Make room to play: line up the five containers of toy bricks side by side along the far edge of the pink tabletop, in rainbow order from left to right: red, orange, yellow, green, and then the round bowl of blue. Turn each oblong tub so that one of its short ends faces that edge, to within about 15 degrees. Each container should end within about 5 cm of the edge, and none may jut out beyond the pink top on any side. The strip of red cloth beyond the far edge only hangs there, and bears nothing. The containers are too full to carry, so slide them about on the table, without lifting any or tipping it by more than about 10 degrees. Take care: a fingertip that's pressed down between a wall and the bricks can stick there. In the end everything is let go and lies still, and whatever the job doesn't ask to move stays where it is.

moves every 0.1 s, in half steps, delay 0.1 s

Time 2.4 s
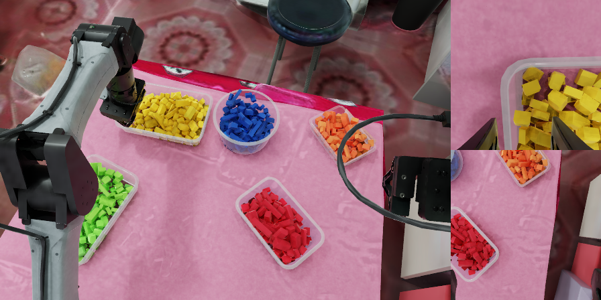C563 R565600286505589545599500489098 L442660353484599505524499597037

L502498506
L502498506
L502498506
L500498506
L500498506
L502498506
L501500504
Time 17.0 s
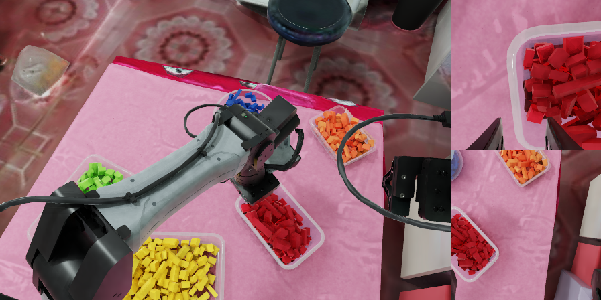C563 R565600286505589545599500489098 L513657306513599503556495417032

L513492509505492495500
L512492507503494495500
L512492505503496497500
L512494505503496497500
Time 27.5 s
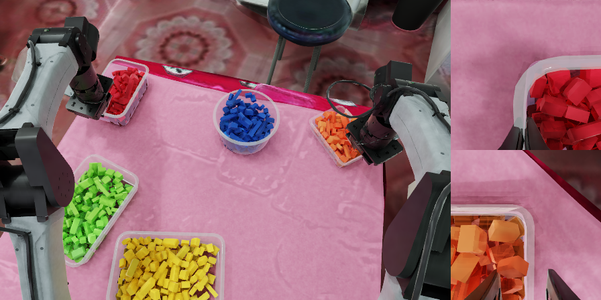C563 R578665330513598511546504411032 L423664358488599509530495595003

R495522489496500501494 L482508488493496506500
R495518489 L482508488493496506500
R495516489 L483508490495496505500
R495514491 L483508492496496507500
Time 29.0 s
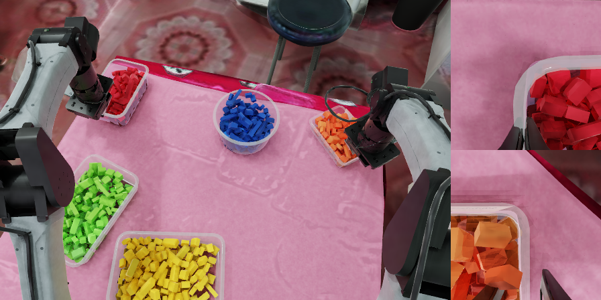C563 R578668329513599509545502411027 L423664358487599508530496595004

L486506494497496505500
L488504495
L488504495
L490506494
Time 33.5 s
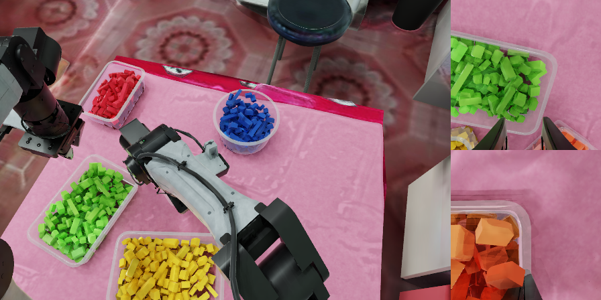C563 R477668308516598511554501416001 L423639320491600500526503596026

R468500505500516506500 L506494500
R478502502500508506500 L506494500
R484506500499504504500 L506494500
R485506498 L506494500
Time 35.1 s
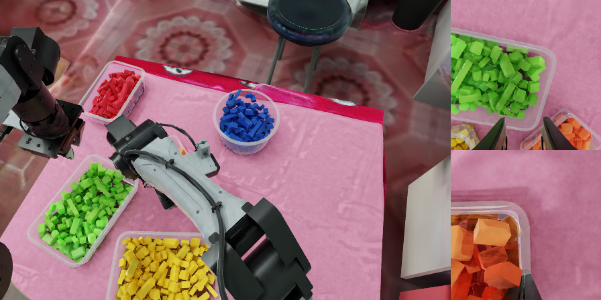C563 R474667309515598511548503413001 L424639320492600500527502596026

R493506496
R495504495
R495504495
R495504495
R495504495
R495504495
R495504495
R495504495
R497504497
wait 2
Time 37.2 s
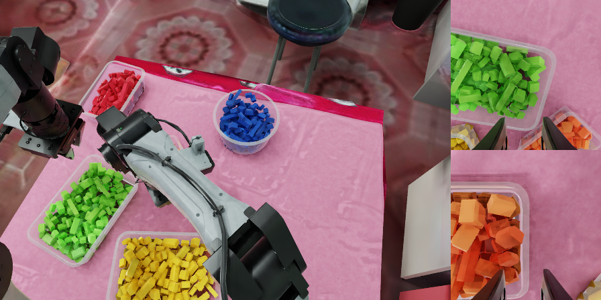C563 R471659307511599507549501413028 L424639320492600501527502596026

R571438508504494501500 L519508495499528502500
R623438502505488503500 L542516488497558505500
R664430509508484508500 L560520486497584505500
R687432509508478506500 L572526482498604507506
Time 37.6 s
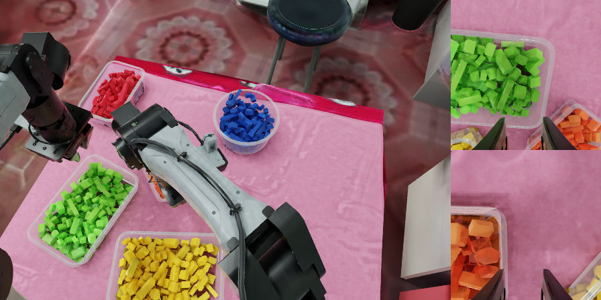C563 R485655306510599505552499415028 L430642319493600502548501587026

R688444505502474501500 L571528480498614509506
R682454500499468498500 L573530480499620511500
R678456499499466498500 L573530478499624513500
R680452498502466499500 L573528478501624512500
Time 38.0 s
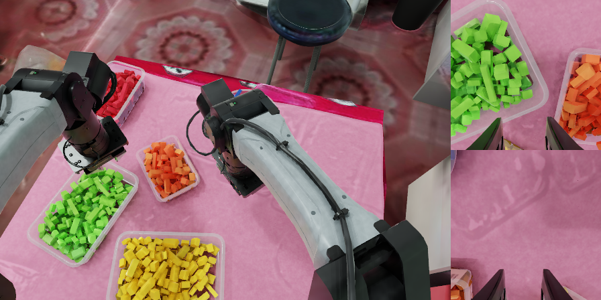C563 R515649307508600504559498419028 L444647316494599508589502545032

R679448496502464499500 L573528478501626512500
R674448492502464499500 L573528480503626512500
R669452487499462498500 L575528479503626512500
R631460485499466498500 L577526479503626510500
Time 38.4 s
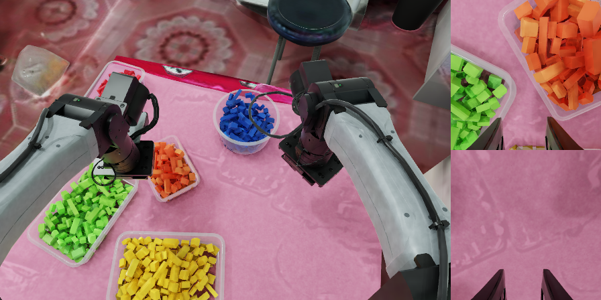C563 R544644309505600503567499425028 L456652313497599515598505484032

R597460492504470499500 L579522478504626507500
R552460500508478498500 L577518479504622505500
R525468499508484498500 L575514477505618503500
R514474498508492498500 L558522484502590501500
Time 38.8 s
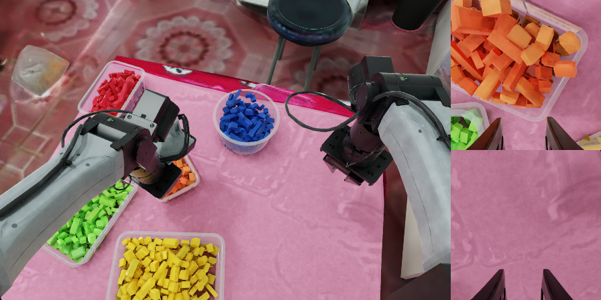C563 R555642308504600502575498433028 L468656310504598517571509430032

R514476496508496498500 L540530487500564500500
R515476496508500498500 L522524490498538501500
R515476496506500498500 L512520491496522501500
R515476496506500498500 L511516493496512501500
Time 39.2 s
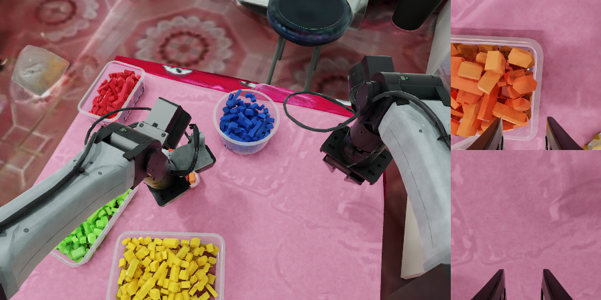C563 R554642308504600502576499435028 L472658309508598518551511415032

R516476498508502498500 L509514493496506499500
R516476498507502496500 L509512493496504499500
R515476496507502496500 L507512494
R516476498507502496500 L507510496
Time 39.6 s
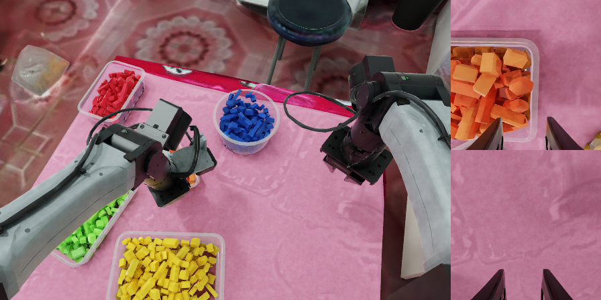C563 R555641308503600502576499435028 L472658309509598517549511414032

R516476498507502496500 L507510496
R516476498507502496500 L507510496
R516476498507502496500 L507510496
R516476498507502496500 L507510496
R514476498507502496500 L507510496
R512478497507500496500 L507510496
R508486498 L507510496
R508492498 L505510496
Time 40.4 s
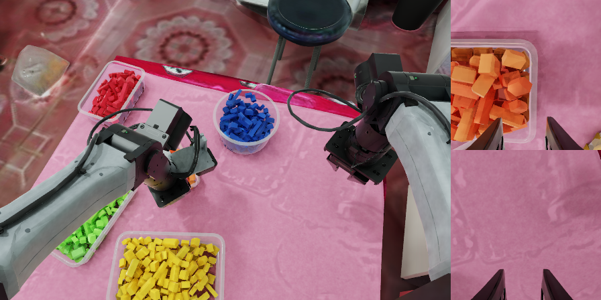C563 R555639308504600505576500435028 L472658309509598517549510413032

R507496496 L503510497
R507498496 L502508499
R508496498 L502508499
R507498496 L502508499
R507496496 L502508499
R507498496 L502508499
R507496496 L500508500
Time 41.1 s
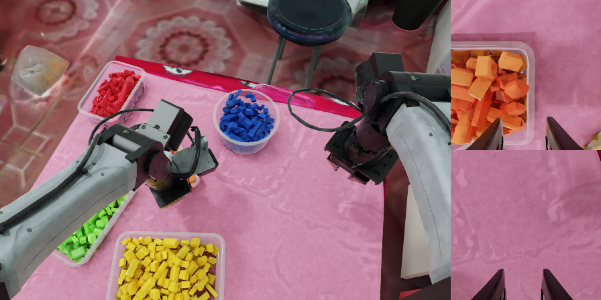C563 R555639308504600505576500435028 L473659308509598516549510413032

R507496496 L500506500
R507496496
R508498498
R508498498 L502512501
R507496496 L504520501
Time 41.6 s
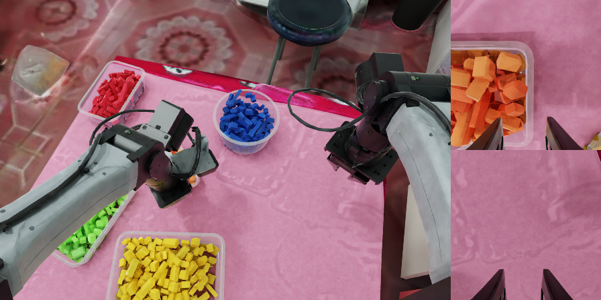C563 R555639308504600505576500435028 L473659309510598516549510413032

R507496496 L504530499
R507496496 L501536496
R506498498 L498534494
R508496498 L498530494
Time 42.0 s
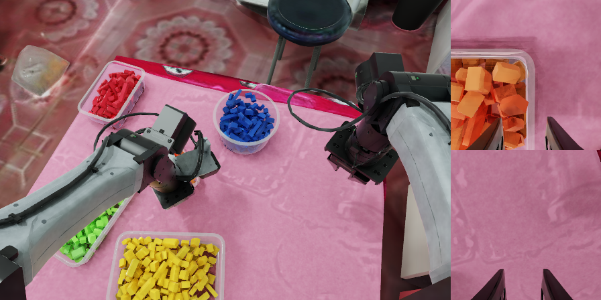C563 R555639308504600505576500435028 L474664309510598517548510413032

R507496496 L498526494498500501495
R505496496 L499522496498500501495
R506498498 L499516496498500501495
R508496498 L499508496
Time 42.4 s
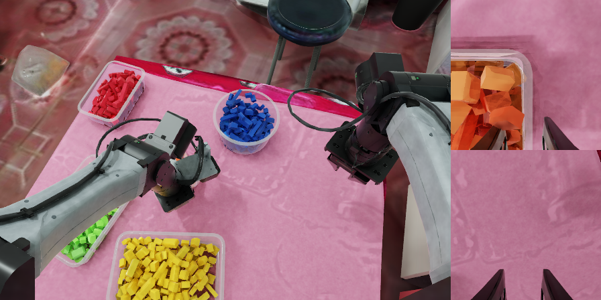C563 R555639308504600505576500435028 L474668309510598516548510413027

R507496496 L499504496
R507496496 L499502498
R508496498
R506496498
R506496498
R508496498
R508496498
R506498498
R506498498
R507498496
R507498496
R507498496
R507496496
R507498496
R507498496
R505498496
R507498496
R507498496
R507498496
R507498496
R507498496
R505498496
R503498497
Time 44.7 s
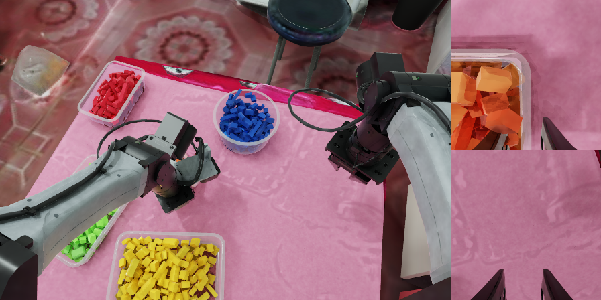C563 R556639308505600505576500435028 L473668309510598516548509413026

R501500498
hold
hold
L499502498500500500495
L499500498500500500495
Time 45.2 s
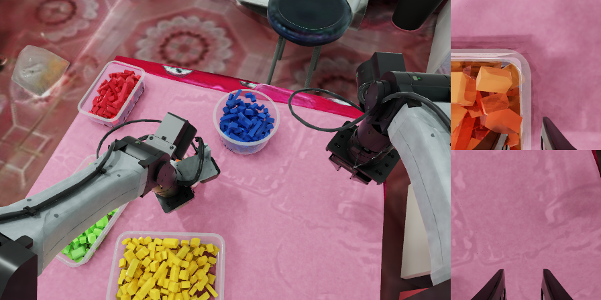C563 R556639308505600505576500435028 L473668308510598516548509413024

L500500500500500500493
L501498502500500500493
L501498502500500500493
L501498502500500500493
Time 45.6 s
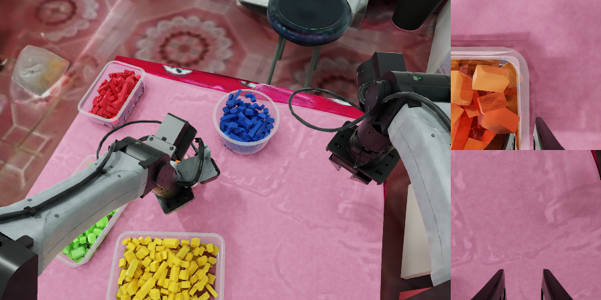C563 R556638308505600505576500435028 L473668308509598515548509413014

L501498502500500500494
L501498502500500500495
L501498502500500500495
L501498502500500500495
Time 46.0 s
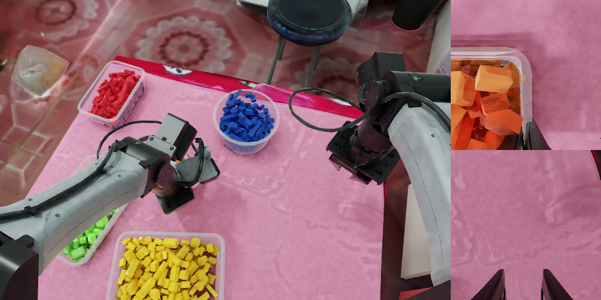C563 R556638308505600505576500435028 L473668308509598515548509413002

L501496504
L501496504
L501496504
L502496506
L502496506502500499507
L502496506
L501496504
L501496504
L501496504
L501496504
L501496504
L501496504
L501498520499508498500
L502502537498516494500
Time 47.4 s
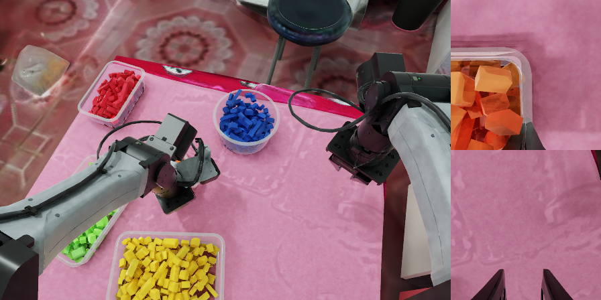C563 R556639307505600505576499435028 L473668308509599515547509412000

L496502561498532494500
L485502581501544496500
R485506512 L470502602503556497500
R471510529502502499500 L460502611505568496500
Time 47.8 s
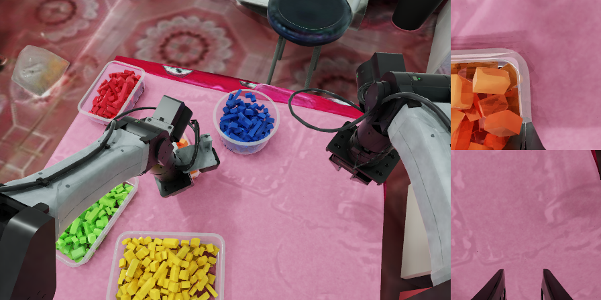C563 R556639307505600505576499435028 L473669319514598510532505405000

R440524560504506499500 L454504618505572496500
R411536593506508498500 L452504619507574496500
R391544617508512498505 L449506616507570496500
R387542624510516497505 L444508613507566496500
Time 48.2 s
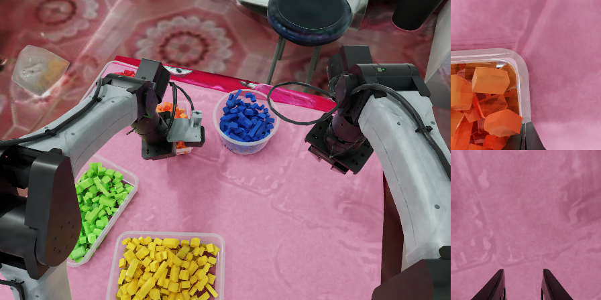C563 R544642318506600507577500436030 L465669339518598504500504400000

R391532623514518498500 L443508601507554496500
R395528616516518498500 L445510588509544495500
R426536585512516499500 L455502562508532500500
R454546558508514498500 L464496543509522504500
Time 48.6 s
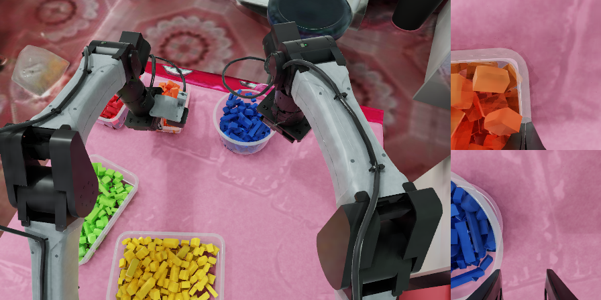C563 R526645336507599515574505433032 L457669353521598502478506403000

R481538530503510497500 L476496525507512504500
R492526523504508499500 L481496515505506505500
R493518519 L484498509
R494518514 L484498509
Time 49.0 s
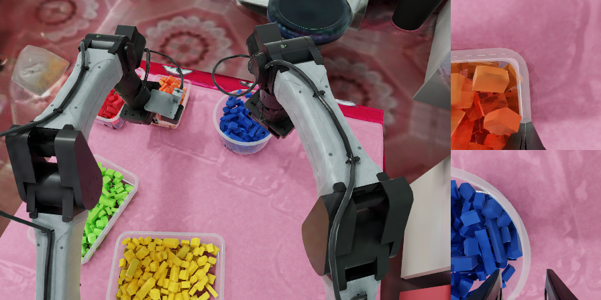C563 R524648338508598516571505430032 L456668355520598502472508404000

R493518512 L486498508
R492520510 L486498508
R493518512 L486498508
R492520510 L486498508
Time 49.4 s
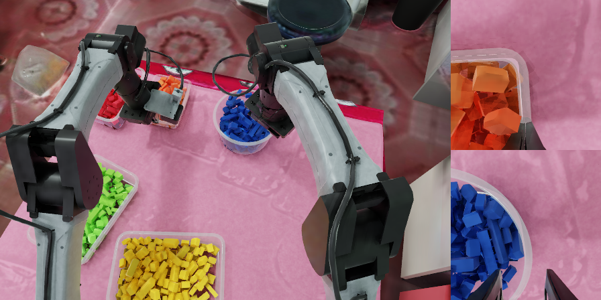C563 R524648338508598516571506430032 L456668355520598502472508404000

R492518510 L486498508
R494520510 L485498506
R494520510 L485498506
R492520510 L485498506
R494520510 L485498506
R494520510 L485498506
R492520510 L485498506
R494520510 L485498506
R494520510 L487500506
R494520510 L489498505
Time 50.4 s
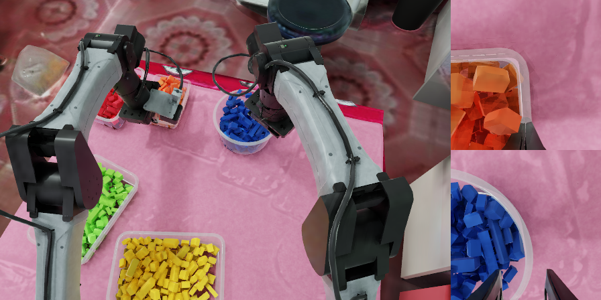C563 R524648338508598517571506430032 L455668356520598502472508404000

R494520510 L493498504
R494520510 L497498503
R494520508 L497498505
R493516506 L497498505
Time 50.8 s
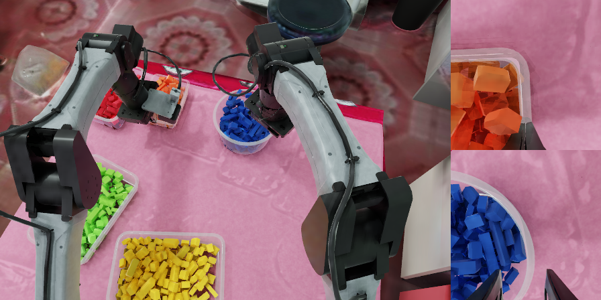C563 R524649339509598516571505429032 L455668356519598502472508404000

R495508505 L497500503
R495500505
R497498505
R497498505
R491510507498500499500 L499492502502496499518
R488524509493500498500 L498484507502494499518
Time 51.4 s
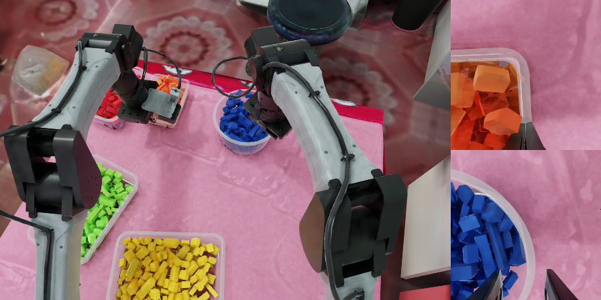C563 R524651339509598516570505429032 L455668356519598503472508404007

R489540505491500498500 L499494504500496500518
R493548498491500498500 L501502502496496499508
R498528494496500499495 L495476495499494498506
R499514496500500500495 L491442496510494497500
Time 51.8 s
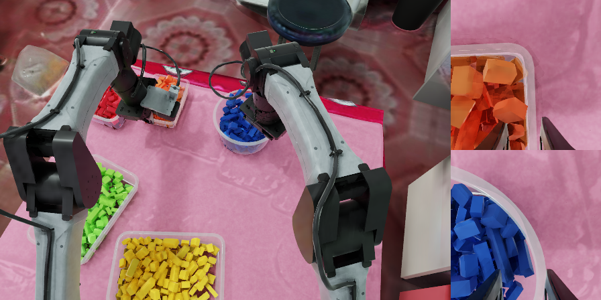C563 R523656340510599513571502429031 L454667356519598503472508404026

R498510494500500500493 L497408503519494493500
R498506494502500501493 L507374509524496489500
R498500494502500501493 L498390501520476497500
R498490494502500501493 L486422485509456504500
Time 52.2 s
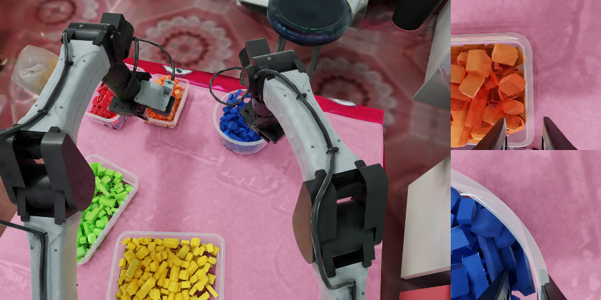C563 R523661339510599511570501429020 L453657357520598510475515404027

R498478499504500501493 L486454462499424504500
R497478497504500501493 L494472454499400502500
R497478497504500501494 L490480449498380499505
R497478497503500503495 L488478447499370496505
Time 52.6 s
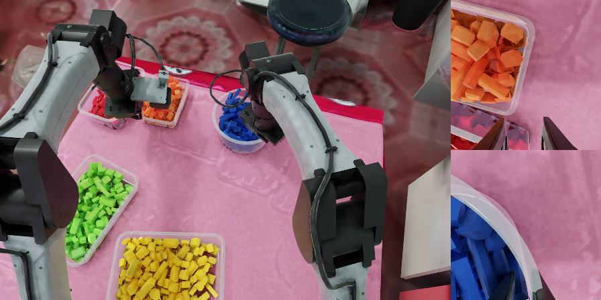C563 R523661339511599511570501429010 L449655351511598515515513402029

R497478497503500503495 L484478450501364496505
R497478497503500503495 L480482451503362495500
R501478498504500501495 L479484454505360495500
R501478498504500501495 L479484454507360494500
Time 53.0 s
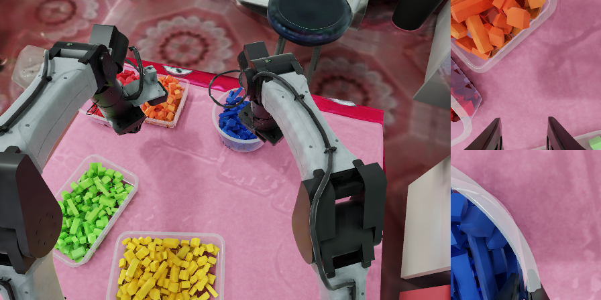C563 R522661339510599511571501429007 L445655343500599516571511431033

R524476496504500501495 L477486454507360494500
R545472492504500501507 L478488456509360493500
R564476484503498503500 L478490458511360493500
R586480481502498506500 L480490456511360493500
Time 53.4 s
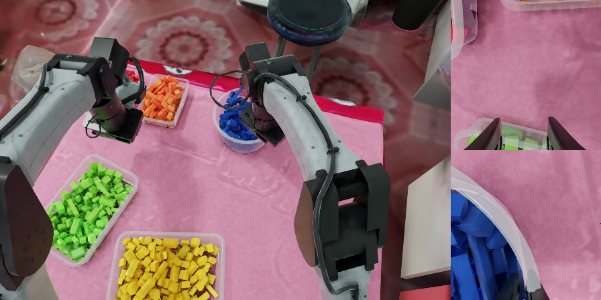C563 R525661339509599512571502429007 L441657336492599512599510490033

R612480476502498506500 L478488456511360493500
R625482470 L477488454511360495500
R630480467 L477490454512364497500
R630482467502494501500 L475492453512366499500
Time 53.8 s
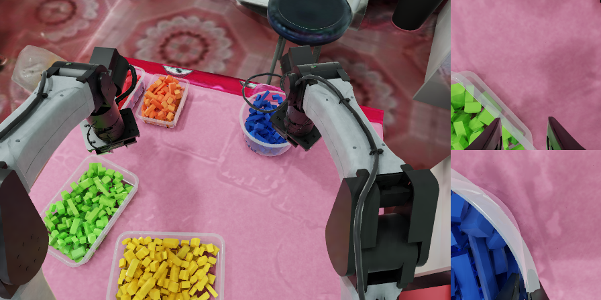C563 R544661335507599512569504428007 L439658330487599507585507553033

R626480468502492499500 L477504463511394501500
R626480468502492499500 L480514472511422501500
R626482468502490499500 L486508481507452502500
R626480468504492499500 L491494490507472504500
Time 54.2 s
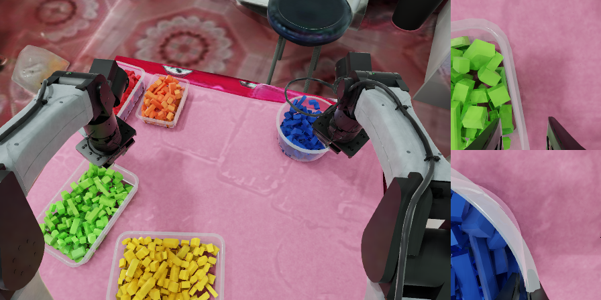C563 R564661331507599513569504427007 L437662325485599501555507583033

R616492477502492499500 L493486496507484504500
R605504488500492500500 L493486496507490504500
R574498490499492498500 L493486498507492504500
R551490490501494496500 L493486496505494503500
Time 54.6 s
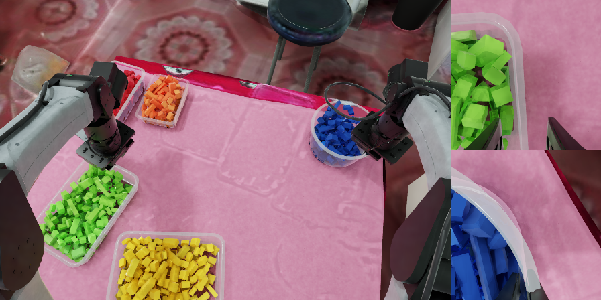C563 R582661328507599513569505428007 L437662325485599501551507586033

R529490492499494496500 L493486498507496502500
R519492495499496496500 L493486498507496504500
R517492495 L495486497505496503500
R515492496 L495484495505496503500
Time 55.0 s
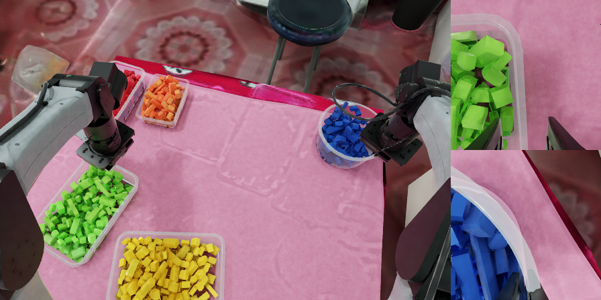C563 R583661328507599513570504429006 L437662325485599501550507586033

R515492496 L495484497505496503500
R515492496 L495484497505496503500
R515492496 L495484497507496502500
R515492496 L495484497507496502500
R514492496 L495484497505496503500
R512492499 L495484497505496503500
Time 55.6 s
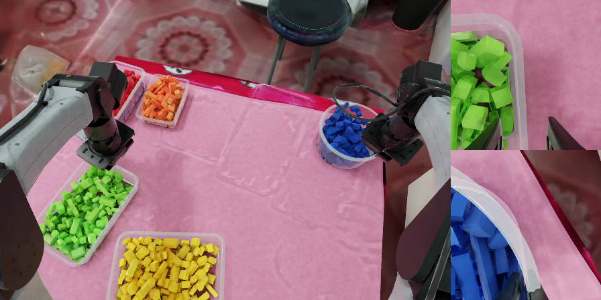C563 R584661327507599513571504429007 L437662325485599501550507586033

R509492502 L495484497505496503500
R505492503 L495484497505496503500
R502494501 L495484497507496502500
R502494501 L495484497505496503500
